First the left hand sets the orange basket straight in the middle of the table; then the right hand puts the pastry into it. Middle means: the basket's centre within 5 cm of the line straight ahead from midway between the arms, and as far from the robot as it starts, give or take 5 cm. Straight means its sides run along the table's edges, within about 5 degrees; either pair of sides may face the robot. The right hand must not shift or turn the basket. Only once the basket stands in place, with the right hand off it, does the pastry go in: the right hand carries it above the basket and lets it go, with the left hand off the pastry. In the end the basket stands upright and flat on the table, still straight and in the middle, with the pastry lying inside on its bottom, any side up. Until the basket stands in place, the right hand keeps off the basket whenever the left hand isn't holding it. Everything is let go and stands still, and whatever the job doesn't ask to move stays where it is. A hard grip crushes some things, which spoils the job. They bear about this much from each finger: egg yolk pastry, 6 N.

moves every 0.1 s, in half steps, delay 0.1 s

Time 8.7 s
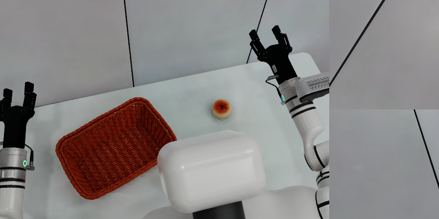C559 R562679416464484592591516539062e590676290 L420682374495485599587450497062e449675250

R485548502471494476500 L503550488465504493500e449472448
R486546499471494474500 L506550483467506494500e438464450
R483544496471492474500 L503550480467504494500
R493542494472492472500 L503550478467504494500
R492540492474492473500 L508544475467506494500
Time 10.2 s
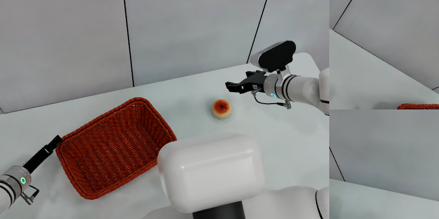C559 R553712399464575556584501554062e623620334 L432716350517566573573442535062e404628250

R503502472478492482500 L515514456473508493500
R501496480481494485500e465446524 L511506466476506496500
R498496481484494488500e476468515 L513504470481504495500
R501500488491500496500 L506496491492504498500
R505500489493498496500 L507500489494502499500
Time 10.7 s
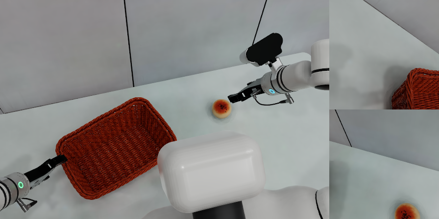C559 R554713393471587540581500559062e615606342 L436720341524578558572446543062e401613262

R507502487491498494500 L506504483490502498500
R502496490491498494500e500502502 L506502483491502496500
R500496492493498494500e509514498 L504496491494502499500
R508508483491502496500 L503500488492502498500
R508508483493500496500 L506500491494502499500
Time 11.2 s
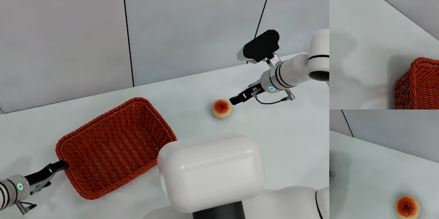C559 R556714390475591533579499561062e614606343 L437721336527582551571448547062e401609265

R500502490495498497500 L503500495496502499500
R502502490493498494500e504516499 L505502489494500499500
R501500494e509522496 L501500494
R504508491
R506508493
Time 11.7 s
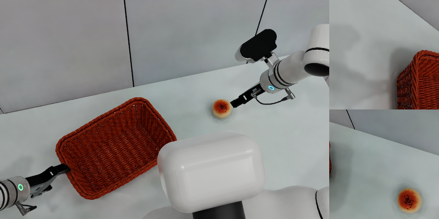C559 R556714388477593530579500561062e614608343 L438721334527583548572449548062e401608269

hold
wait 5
L514520510499500498500
L526542521
L532554530
L528556529
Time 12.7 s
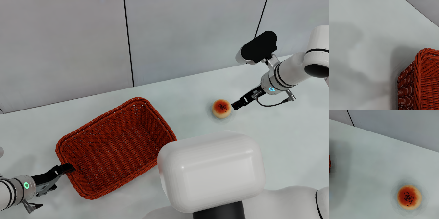C559 R556714388477593530579500562062e615608343 L441728338528583548571449548062e402613272

L521542524
L518534519500502500484
L512530517500502500484
L510520511500500500490
L507508506500500500460
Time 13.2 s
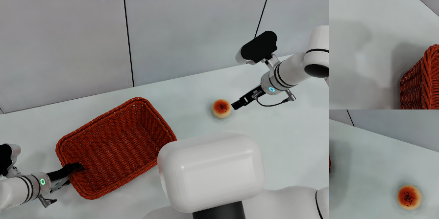C559 R556714388477593530579500562062e615608343 L444736342528583548571449548047e403622277

L501502502500500500460
L500500502500500500466
L500502500500500500485
L501500502500500500487
L501500502500500500487
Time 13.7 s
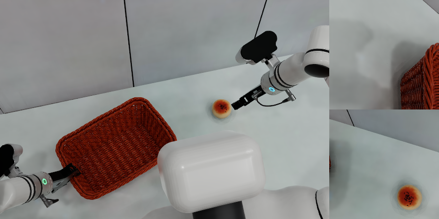C559 R556714388477593530579500562062e615608343 L444737342528584547571449549013e403623278

L501498502500500500487
L500488500
L500478500
L500468502
L500462502
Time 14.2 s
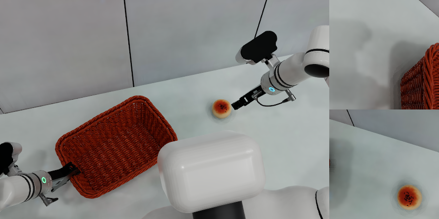C559 R556714388477593530579500562062e615608343 L445732342528584547571449549013e403620278

L498474501
L498490501
hold
hold
hold
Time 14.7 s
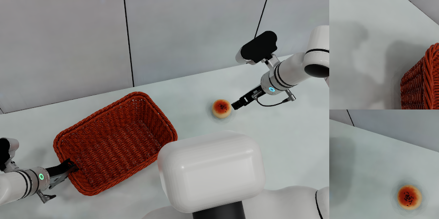C559 R556714388477593530579500562062e614609343 L445730343528584547571449548013e404617281

hold
L514500512500506500490
L527500523500514500490
R497514503 L548496541502520499490
R496526507 L560496548502524499490
R495534505 L566496549509524496490
R498522501e502530500 L541500527501518496490
